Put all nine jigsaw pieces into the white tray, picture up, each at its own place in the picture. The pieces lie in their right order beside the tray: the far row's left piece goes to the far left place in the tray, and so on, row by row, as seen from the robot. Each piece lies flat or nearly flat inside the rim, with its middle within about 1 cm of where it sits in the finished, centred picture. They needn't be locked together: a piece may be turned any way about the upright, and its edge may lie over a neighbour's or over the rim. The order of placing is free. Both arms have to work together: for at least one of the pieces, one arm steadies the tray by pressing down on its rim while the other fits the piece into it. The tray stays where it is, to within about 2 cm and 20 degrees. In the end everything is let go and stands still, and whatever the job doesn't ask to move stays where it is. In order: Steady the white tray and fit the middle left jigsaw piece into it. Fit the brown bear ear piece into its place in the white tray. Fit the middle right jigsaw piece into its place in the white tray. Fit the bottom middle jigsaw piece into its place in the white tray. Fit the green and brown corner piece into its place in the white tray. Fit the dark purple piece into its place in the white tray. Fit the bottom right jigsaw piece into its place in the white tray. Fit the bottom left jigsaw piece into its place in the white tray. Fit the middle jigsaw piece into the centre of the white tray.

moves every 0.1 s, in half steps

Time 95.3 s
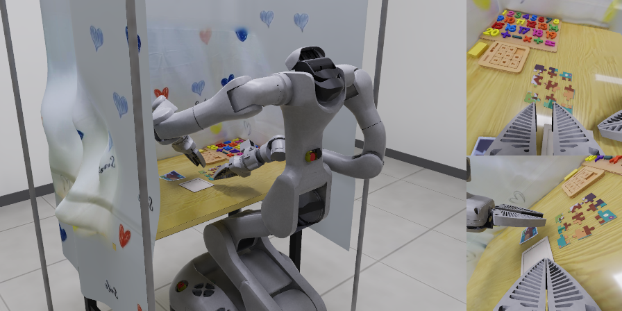C520 R480694715427553543568560543000e619653641 L465690740542581541576494435031e443600623

L499498507499514510500
L499498504498518512500
L497508500494526519500e508458546
L499498507497520513500e505460538
L496482515502506504500
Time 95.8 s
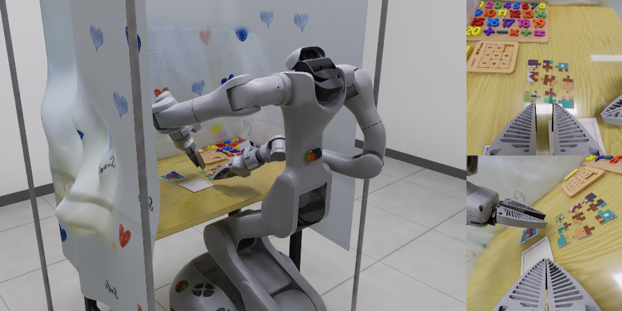C520 R480694715427553543568560543000e619653641 L464691740538586532566499425031e444594631

L500492506
hold
hold
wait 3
L517508504500506500500e505494512
L551526514500518500500e518484541
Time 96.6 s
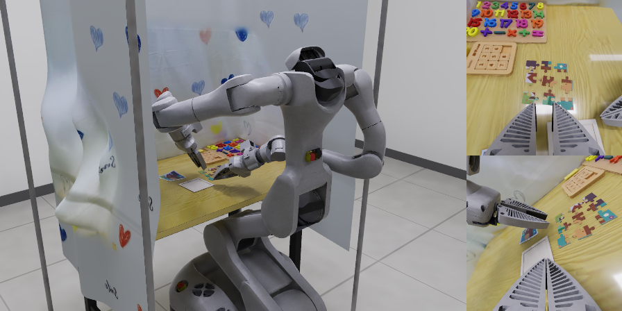C520 R480694715427553543568560543000e619653641 L468693740540587530563498422031e445593633

L567528526502526501500e528476563
L550512527504520501500e526476553
L522494521504510501500e513486524
L502490513
L498496506
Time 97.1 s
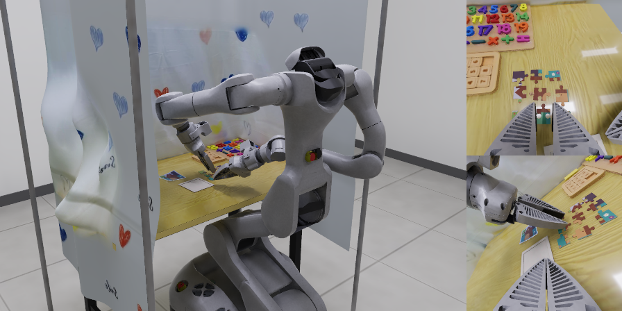C520 R480694715427553543568560543000e619653641 L476697743543586527554499416031e449590641

L497498503
L500496503
L500496503
hold
hold
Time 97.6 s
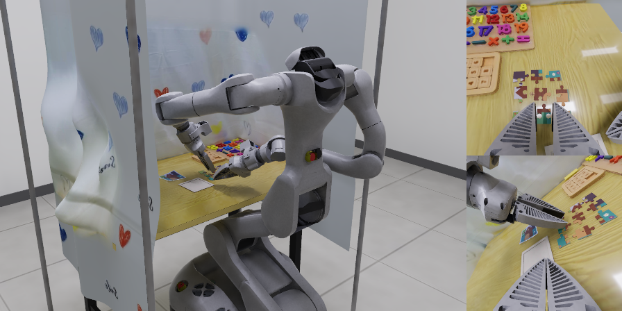C520 R480694715427553543568560543000e619653641 L476696743543586527554499416031e449590642

hold
R497506500 L499504502
R494510500 L499506502
R492510501 L502508501
R490506502 L503510500
R492502504 L501508498
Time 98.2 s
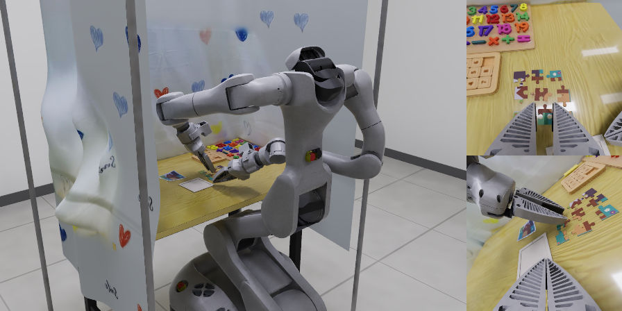C520 R479698714427554542569559543000e619653641 L476697744543586527554500416031e450590642

R493500505 L500508497
R492500504 L498510499
R492502504 L498510499e502492504
R493502502 L501510498e503490505
R493500502 L500500503
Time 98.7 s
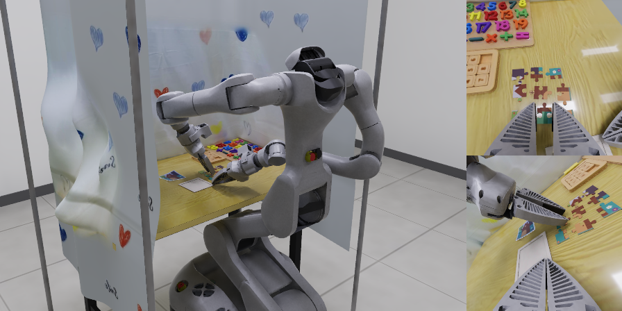C520 R478699714427554542569559543000e618653642 L476699744542587527554500416031e450590643

R496502502 L502504501
R499502502 L503510500
R502504501 L503512497
R504506498 L501512496
R504506498 L501510496
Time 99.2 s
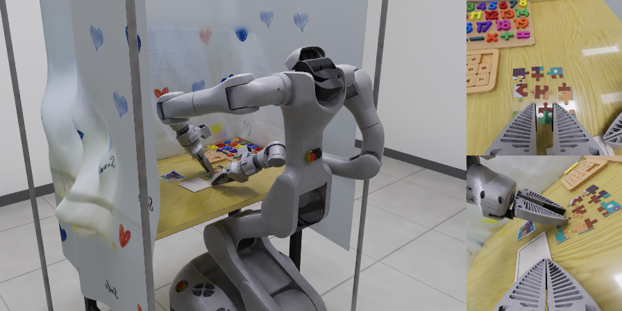C520 R477700715427553543568559543000e618653642 L475700744542586527554500416031e450590643

R505508497 L500510494
R505510497 L497510495
R507512498 L495510493
R505510497 L497508495
R505510497 L500508494
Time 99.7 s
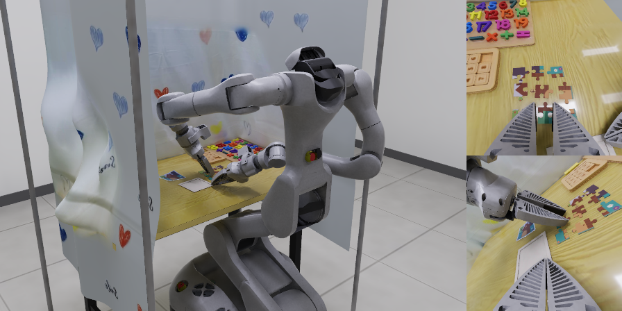C520 R477700715426552543567560543000e618653641 L475701744543586527554500416031e450590643

R505510497 L500508494
R505510497 L500508494
R505510497 L500508494
R505510497 L500508494
R507510498 L500508494
R507510498 L500508494
R505510497 L500508494
R505510497 L500508494
R505510497 L500508494
R505510497 L500508494
R505510497 L500508494
R505510497 L501504496
R505510497 L503502497
R505510497 L503502497497498500495
R505510497 L501502496498498499495
R505510497 L501502496500498500494
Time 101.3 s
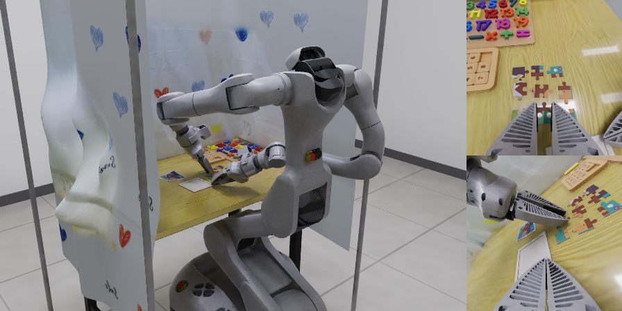C520 R477700715426552543567560543000e618653641 L475701744542587527554500416026e450590643

R505510497 L501502498500498500494
R505510497 L501502498498500499494
R507510498 L501502498498500499494
R505510497 L501502498500500500495
R505510497 L501502498500500500495
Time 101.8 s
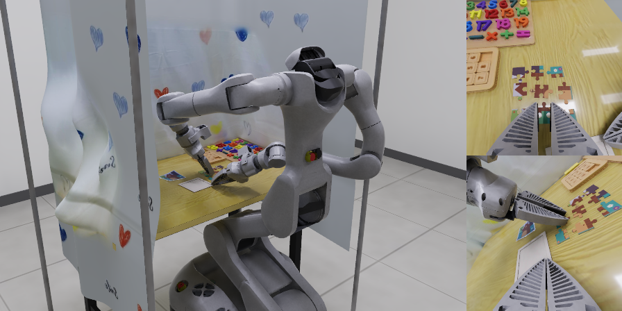C520 R477700715426552543567560543000e618653641 L475701744543586527554500416022e450590643

R507510498 L501490498500500500507
R505510497 L500478497
R505510497 L499468502
R505510497 L497472503
R505510497 L499482504
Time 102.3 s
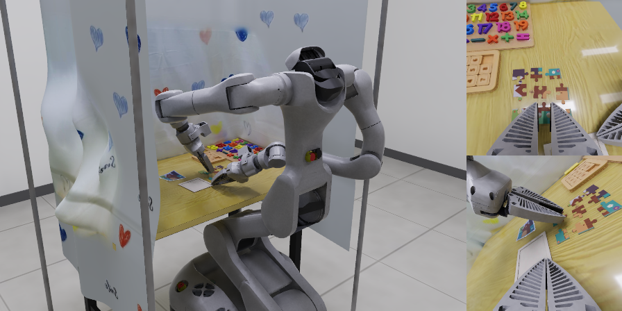C520 R477700715426552543567560543000e618653641 L475697743542587526554499416022e449588642

R505510497 L499490504
R505510497 L500492506
R505510497 L502492504
R505510497 L502492504
R507510498 L500492506
R505510497 L499496504
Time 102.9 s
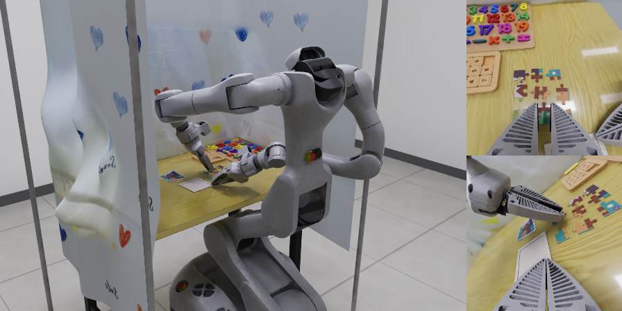C520 R477700715426552543567560543000e618653641 L475696743542587527554499416022e449588642

R505510497
R505510497
R505510497
R507510498
R505510497
R505510497
R505510497 L493498496500500503500e495492496
R505510497 L475492484499496507500e486474483
R507510498 L451492461498492512500e476452467
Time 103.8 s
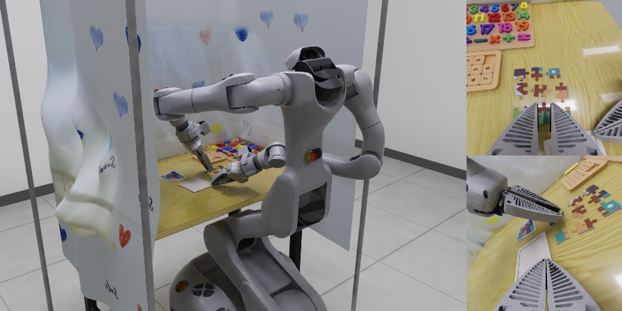C520 R477700715426552543567560543000e618653641 L473696741540588527555500417022e447584639

R505510497 L431490439498488514500e469434450
R505510497 L424490417496484515500e466424438
R507510498 L429490401492480512500e470426430
R505510497 L442492398492478506500e477436428
R505510497 L460494411493482505500e485452437
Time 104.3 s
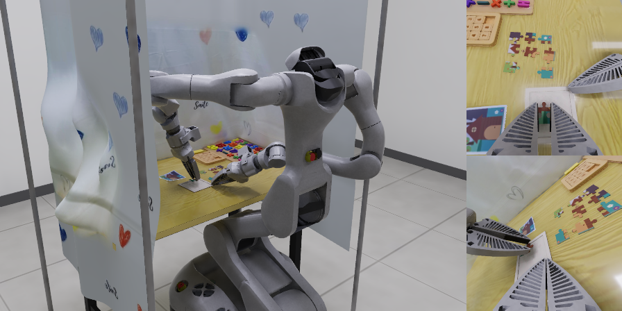C520 R477700715426552543567560543000e618653641 L460696717529592526567500426022e441569626

R505510497 L476494445497488503500e491470458
R505510497 L488496477499494502500e497486482
R505510497 L492498494
R505510497 L495502496
R505510497 L498504496
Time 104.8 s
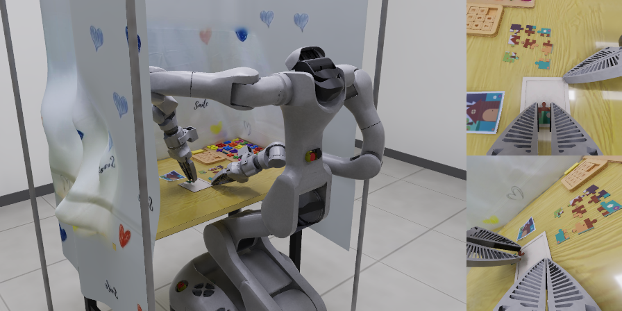C520 R477700715426552543567560543000e618653641 L458695713527593526570500428022e440566621

R505510497 L498504496
R507510498 L498504496
R507510498 L498502496
R505510497
R505510497
R505510497
R505510497
R505510497
R505510497
R505510497
R507510498 L502508501500502500490
R505510497 L503514503
R505510497 L505518504
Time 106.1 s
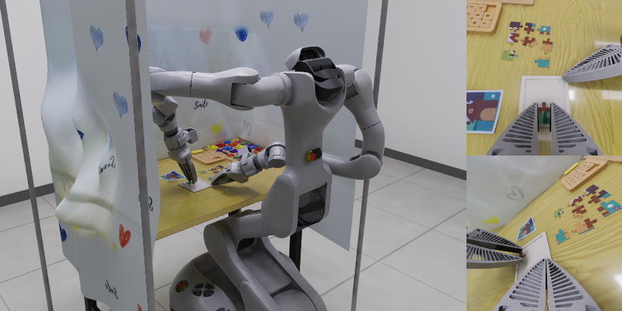C520 R477700715426552543567560543000e618653641 L458697712527593526570499428022e440566622

R507510498 L505518504500504500490
R505510497 L503514503
R505510497 L502512501
R505510497 L498510499
R505510497 L497508497
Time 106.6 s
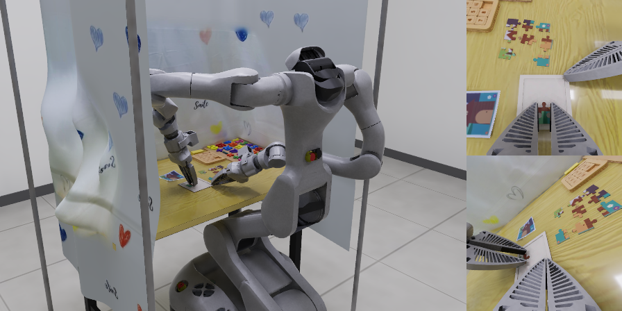C520 R477700715426552543567560543000e618653641 L458700713528593525569499428022e440568623

R505510497 L495506496
R505510497 L495506496500502500514
R505510497 L497506497500502500509
R505510497 L497504497502502501505
R507510498
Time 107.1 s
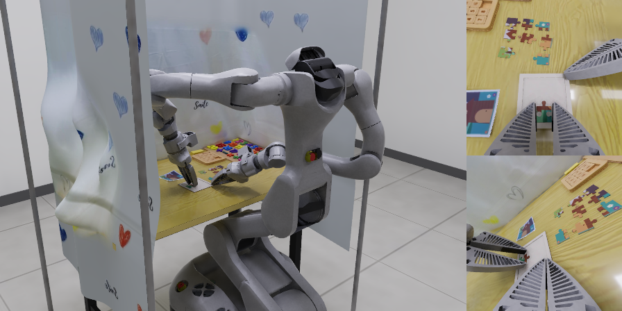C520 R477700715426552543567560543000e618653641 L458700712528592526568499427031e440568622

R505510497
R505510497
R505510497 L500490500499500502506
R505510497 L502478501499500502506
R507510498 L503470503
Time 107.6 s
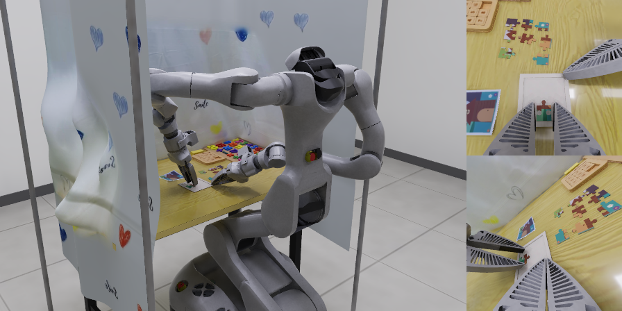C520 R477700715426552543567560543000e618653641 L458698712527593525568500427035e440567622

R505510497 L502480504
R505510497 L502490504
R505510497 L502494504
R505510497 L502494504
R505510497 L502494504
R505510497 L503494503
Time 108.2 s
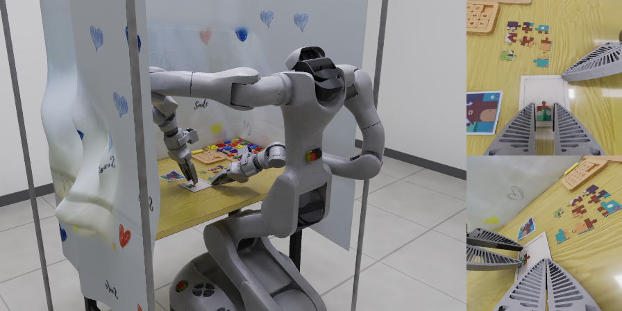C520 R477700715426552543567560543000e618653641 L458697712527593525568500427035e440566622

R505510497 L502496501
R505510497
R505510497
R505510497
R505510497
R505510497
R505510497
R505510497 L498500509e502502504
R505510497 L493500530502502501500e506508521
R505510497 L491504558503504503500e512514544
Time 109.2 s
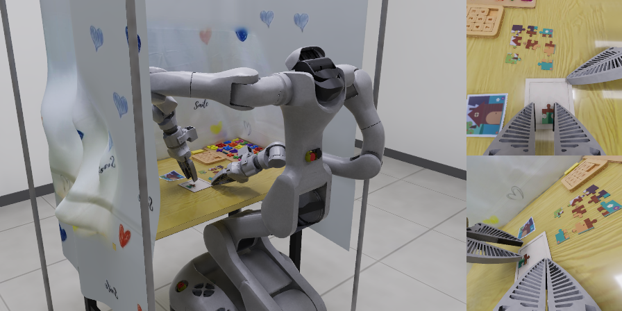C520 R477700715426552543567560543000e618653641 L457695717527593526568500427035e441567625

R505510497 L494504584505506504500e521522565
R505510497 L506502605506506502500e531532578
R505510497 L525504616506506500500e540540586
R505510497 L544508616505504497500e548546588
R505510497 L564512610505504494500e555548583
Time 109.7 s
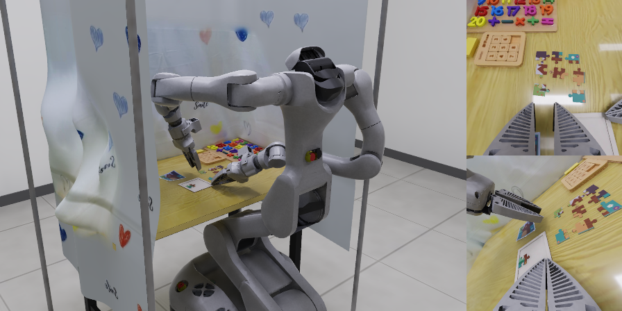C520 R477700715426552543567560543000e618653641 L461693745529591531567504425035e450575644

R505510497 L576514596505502491500e559548576
R507510498 L580516578505502488500e558546565
R505510497 L574516558502502488500e554540551
R505510497 L561516539501502490500e546532539
R505510497 L543514521500500494500e529522525
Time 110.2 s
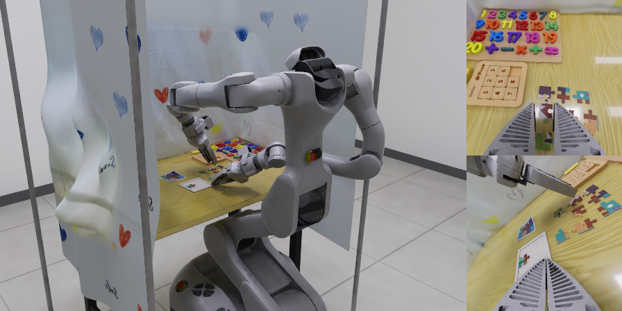C520 R477700715426552543567560543000e618653641 L477695762538586533567500426035e462584657

R505510497 L519510508e512510510
R505510497 L502506501
R505510497 L496506499
R507510498 L496506499
R505510497 L496506499
R505510497 L496504499
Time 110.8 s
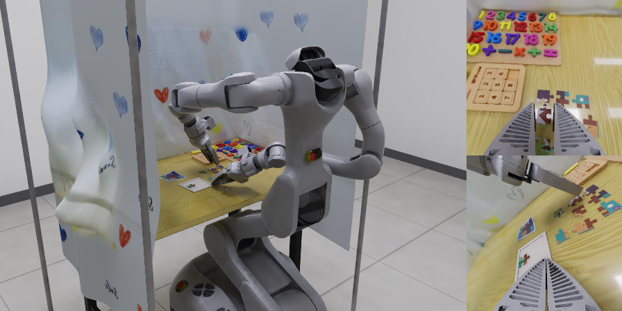C520 R477700715426552543567560543000e618653641 L479696762538586533567499426035e463585658

R505510497
R505510497
R505510497
R505510497
R505510497
R505510497
R505510497
R507510498
R505510497 L500508500
R505510497 L501514498
R505510497 L501516498
R505510497 L500516497
